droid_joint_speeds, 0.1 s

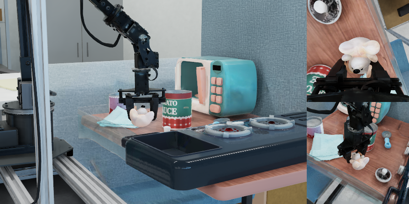R joints -6 -2 43 1 48 -74, 232 -25 41, 2 0 -100, -92 40 -2, 34. Camera -168 -903 245, 43 89 -18, 90 -44 0

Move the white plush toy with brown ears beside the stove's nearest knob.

[-0.02, 0.14, 0.07, 0.01, -0.23, -0.03, 1.00]
